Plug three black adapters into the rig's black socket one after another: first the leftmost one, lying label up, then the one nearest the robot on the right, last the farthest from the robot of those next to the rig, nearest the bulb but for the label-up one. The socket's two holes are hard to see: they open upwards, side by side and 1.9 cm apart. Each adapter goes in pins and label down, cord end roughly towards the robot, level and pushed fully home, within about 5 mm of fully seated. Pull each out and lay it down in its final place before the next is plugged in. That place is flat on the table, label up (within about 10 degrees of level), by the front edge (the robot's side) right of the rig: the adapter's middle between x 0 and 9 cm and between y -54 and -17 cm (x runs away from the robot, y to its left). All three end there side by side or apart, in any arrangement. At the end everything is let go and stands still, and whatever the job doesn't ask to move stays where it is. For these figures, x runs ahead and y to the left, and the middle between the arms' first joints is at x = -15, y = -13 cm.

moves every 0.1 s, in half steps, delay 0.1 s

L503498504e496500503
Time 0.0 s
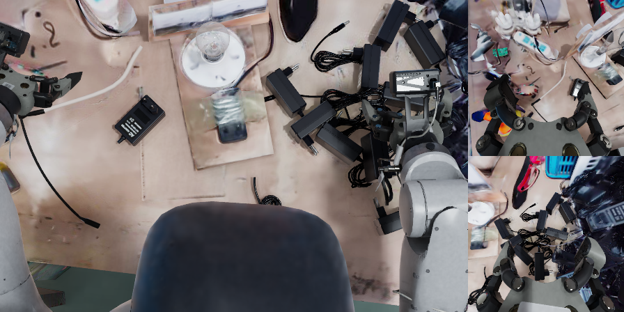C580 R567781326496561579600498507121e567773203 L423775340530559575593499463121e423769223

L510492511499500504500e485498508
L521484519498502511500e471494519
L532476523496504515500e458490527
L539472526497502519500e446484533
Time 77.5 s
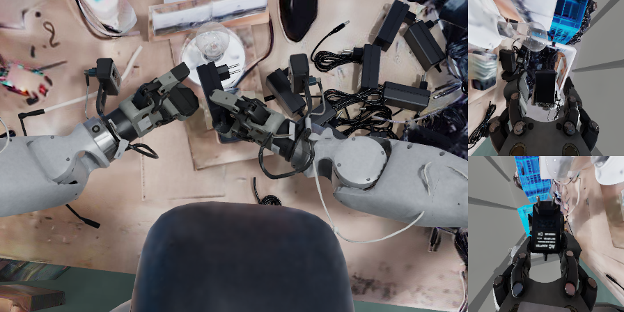C580 R492775319414520548513597481053e602712265 L481777329580508559492403523067e383711269

R537506480514500484490 L470492476498500502500
R527514480522498474490 L473486470499504508500
R523518476524498472490e516492483 L489478481500504514500
R523518476524498472490e518496483 L509474493503504518500
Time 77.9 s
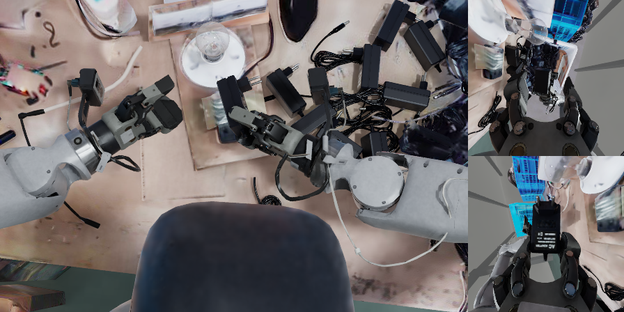C580 R499778315418528550530595496053e607709261 L476776324580514558499403525067e377709263

R525518476522498474490 L520468497505506517500
R524520474522498474490 L517472495503506518500
R528520471524498472490 L518470497503504518500
R529520467524496472490 L518470497503504518500
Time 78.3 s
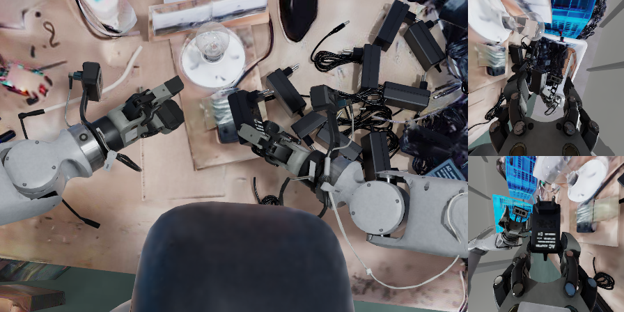C580 R505782310424535555549586514053e610707258 L479771323580525555514404523067e375704261

R535520462522496472490 L519468495503506518500
R538522458522496472490 L518468497503506518500
R541522453520496473490e525500468 L518468497502506516500
R545522448520496471490e529502463 L518468497502506516500
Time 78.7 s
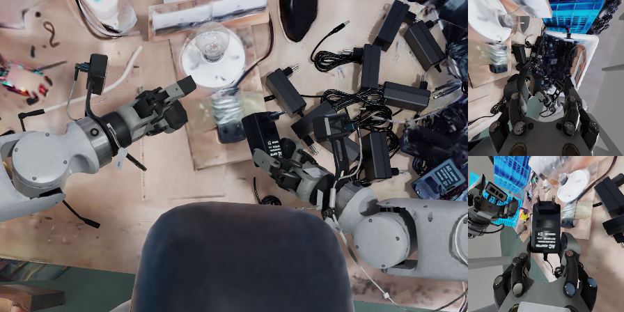C580 R512787302430541558565570530053e613706255 L483766322578536552529407522067e374699260

R529512467510500484490 L512478500504502510500
R529514465508498487490 L512478500504502510500
R540516459517496477490 L514484496500504514500
R536516460511498480490 L516476498502504510500
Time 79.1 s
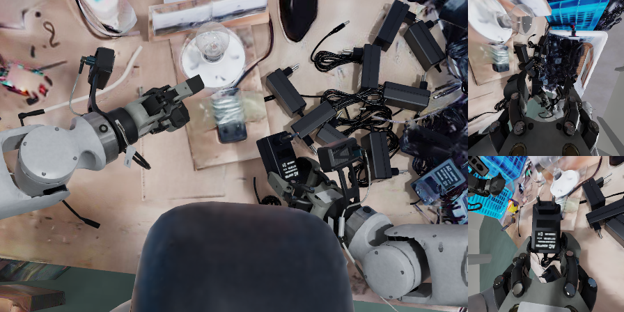C580 R520791294435545562574555539053e616706249 L485763321575543550538410520067e374697260

R534514458510498484490 L514480498502504510500
R541516453513498480490 L514480496502504512500
R543518451509498480490e520502460 L514478498504504512500
R541516451509498482490e522500458 L516478498502504512500
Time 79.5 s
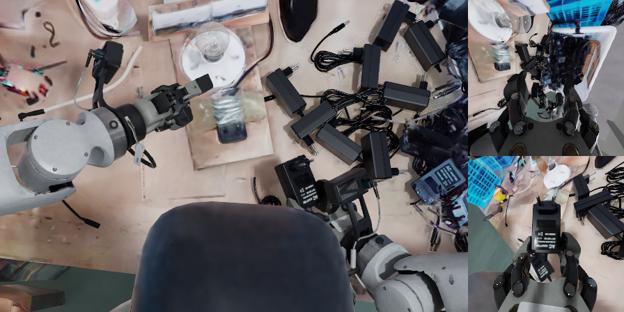C580 R527794285440548564580540545053e619705244 L487760321572549549546413518067e375694262

R547518450511498480490 L516480498502504512500
R546518446511498478490 L516478498502506510500
R546516448511498478490 L514480496502506512500
R544518446511496480490 L514480496502504512500
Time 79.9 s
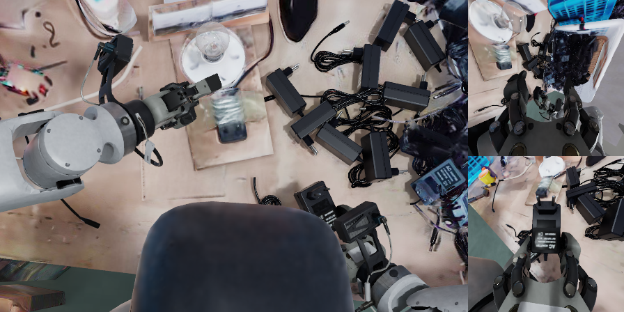C580 R537797275446551567583522550053e622705238 L489757320568556547555418517067e377691264

R546518448511498480490 L515478496502504512500
R546528448507498479490e508508474 L516480498502504512500
R544538446504496477490e506514477 L516478498502504512500
R543538451504498477490 L514480496502504512500
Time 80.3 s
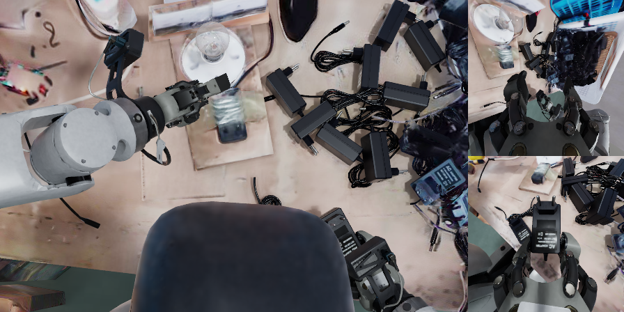C580 R546802265452553570584505554053e623706235 L491754319564562546563424515067e380687267

R526548470493500483490 L514480498504504512500
R508554487486500488490 L512484498502504510500
R500544498489500492490 L512486496501504508500
R497536496489500494490 L508488499501502506500
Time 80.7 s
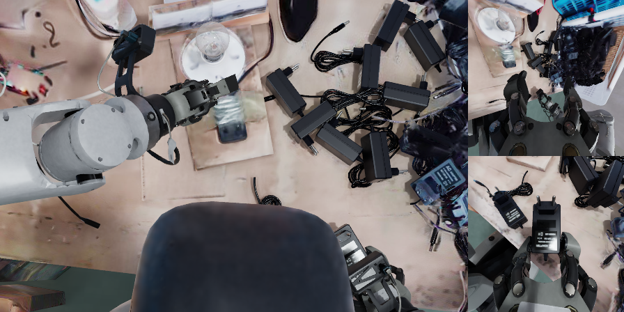C580 R549812261458562566584500554053e623710235 L493751319560566545569429513067e383684269

R498530498491498495490 L506490501
R498524500493498495490e498512498 L504492501503502504500
R500516500e503510491 L500496502
R500510500 L504492501501502504500
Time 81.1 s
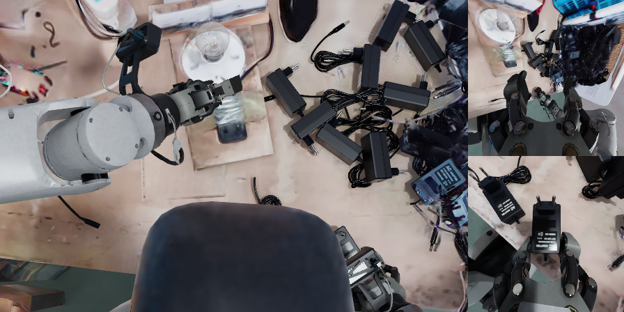C580 R549816261459567562584500555053e622713237 L494750318559567545571430512067e384682270

R500512500 L506492501501502506500
R500514500 L508488501501502506500
R500514500 L506488501501502508500
R500514498 L508486501501502508500
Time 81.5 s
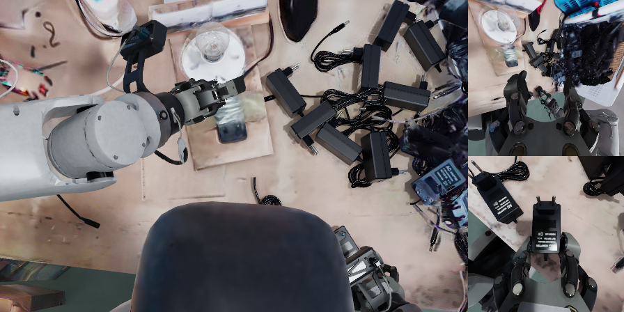C580 R549819261460567562584500555053e622715237 L495748318556571544575434511067e386681271

R498510498 L506490501
R498506500 L503494504
R502504498
R504504497
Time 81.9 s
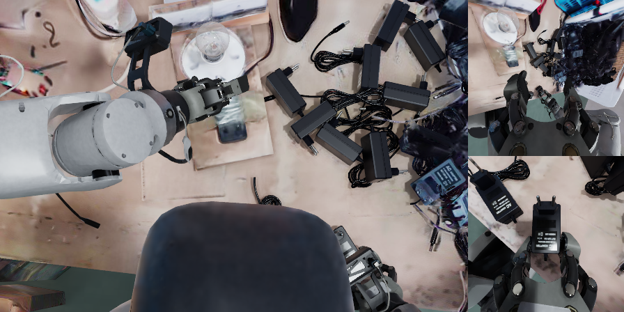C580 R549820261459566563584500555053e621716237 L496747318555571544576436510067e387679272

R504506497
R504506497
R504504497
R504504497
R504504497
R504504497498502498514
R504504497498502498511
R504504497500500500508
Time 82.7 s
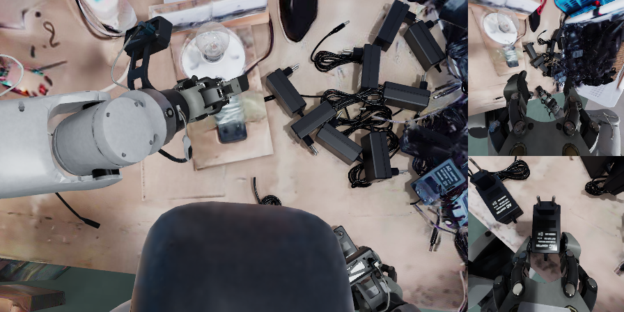C580 R548820261459567562584500555061e621716237 L496747318555571544576436510067e387679272

R504504499
R504504499
R504504497
R505466495
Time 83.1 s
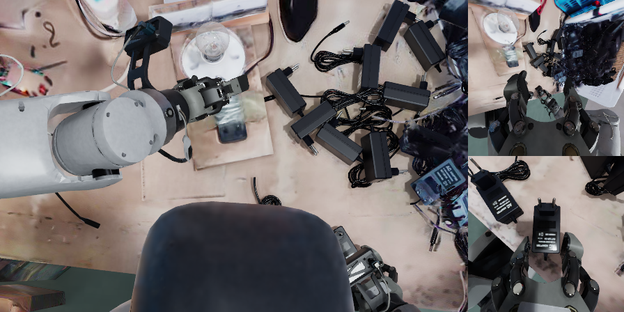C580 R548820261459566563584500555062e622714236 L496747318555571544576436510067e387679272

R507428495502502502500
R498402512514504510500
R494402525523502515500e519446451
R483422549515500508488e507456481
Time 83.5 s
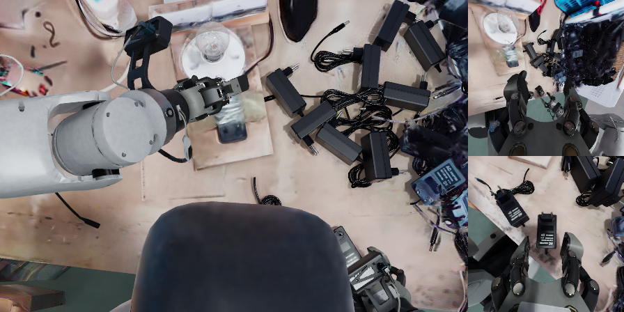C580 R548803261455559567583500556062e624705233 L496747318555571544576436510067e387679272

R479442570504502501488
R471464575497498496492
R471484575491498493500
R472490563491498493500
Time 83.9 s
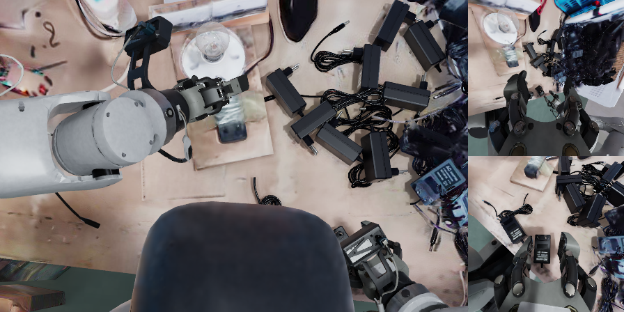C580 R545798274458564565584500554050e623698235 L496747318555571544576436510067e387679272

R469490562493496493500
R470496564489496492500
R473496559489498494500
R473494561491498491500
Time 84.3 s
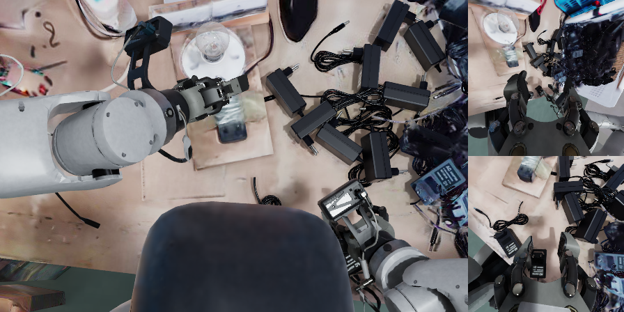C580 R540798286461571559583500555050e619696243 L496747318555571544576436510067e387679272

R474498565486496490500
R473496561491496491500e474494541
R476496565493496491500e472498539
R473500563487498492500
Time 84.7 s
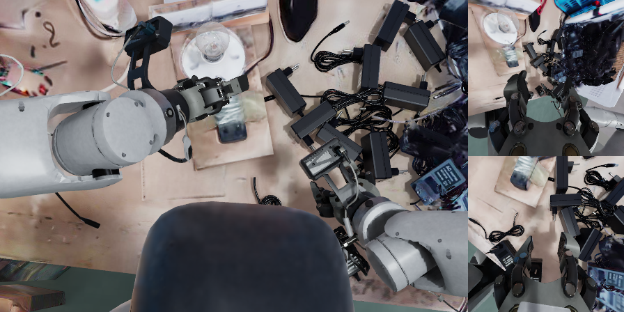C580 R536799298466580550583500556050e613694253 L496747318555571544576436510067e387679272

R475496563491498491500
R473498561491498491500
R473502563486498490500
R475498561489498492500
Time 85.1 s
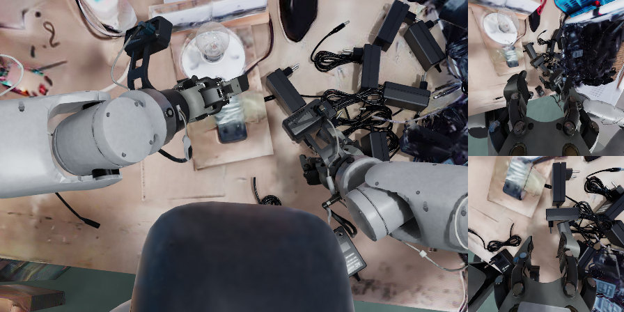C580 R532799310472587541582500557050e605692262 L496747318555571544576436510067e387679272

R473498563489498492500
R475502561488498490500e455508537
R475498561491498491500e459512533
R483500531493498497500
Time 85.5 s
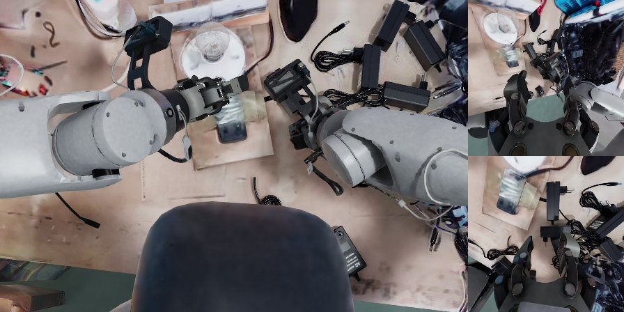C580 R528799322477592532582500558050e596691269 L496747318555571544576436510067e387679272

R488500526495498497500
R488502524493500495500
R487500530495500497500
R487500522
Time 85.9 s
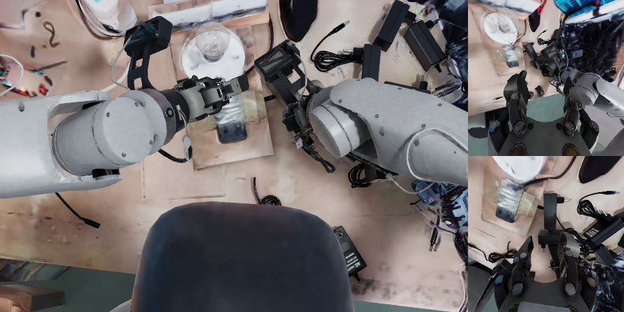C580 R525799327479593529581500558050e591692273 L496747318555571544576436510067e387679272

R493502517498500498500
R492500513495500497500
R492500513
R490500514498500498500
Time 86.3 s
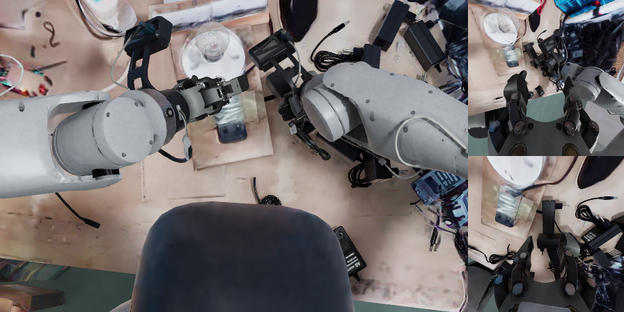C580 R524799330481594527581500558050e587693275 L496747318555571544576436510067e387679272

R492502511496500499500
R493500509
R497500505
hold
